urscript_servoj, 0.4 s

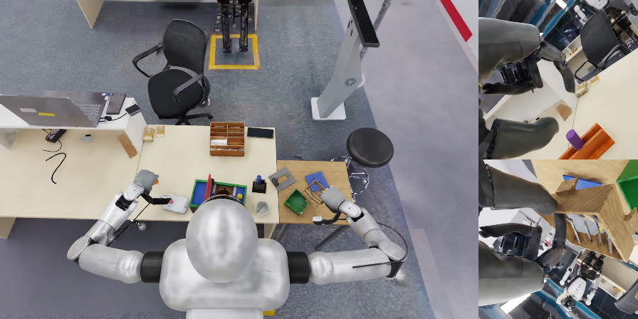R joints -19 -72 51 -83 46 -22 -19, 361 -451 133, 36 -16 -92, 71 68 17, 2, tips 41 135 91, 40 141 113, 15 109 55, -1 115 59, -24 114 57. L joints -21 57 -34 -97 -55 -15 -2, 429 384 166, 36 26 -90, -86 47 -21, 38, tips 43 -118 96, 45 -153 129, 17 -105 64, 1 -110 63, -23 -110 63. Camera -118 -38 1402, 48 0 -88, 1 -100 0
servoj([-0.3335, -1.2580, 0.8819, -1.4400, 0.8082, -0.3878, -0.3262]) # right
rq_move(251) # right
set_thumb([0.041, 0.135, 0.091]) # right
set_index([0.040, 0.141, 0.113]) # right
set_middle([0.015, 0.109, 0.055]) # right
set_ring([-0.001, 0.115, 0.059]) # right
set_little([-0.024, 0.114, 0.057]) # right
servoj([-0.3693, 0.9863, -0.6009, -1.6990, -0.9555, -0.2674, -0.0359]) # left
rq_move(150) # left
set_thumb([0.043, -0.118, 0.096]) # left
set_index([0.045, -0.153, 0.129]) # left
set_middle([0.017, -0.105, 0.064]) # left
set_ring([0.001, -0.110, 0.063]) # left
set_little([-0.023, -0.110, 0.063]) # left

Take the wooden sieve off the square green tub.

servoj([-0.1070, -1.0524, 0.5353, -1.2558, 0.8531, -0.3442, -0.2863]) # right
rq_move(255) # right
set_thumb([0.041, 0.134, 0.091]) # right
set_index([0.040, 0.142, 0.113]) # right
rq_move(144) # left
set_thumb([0.042, -0.118, 0.095]) # left
set_index([0.044, -0.152, 0.129]) # left
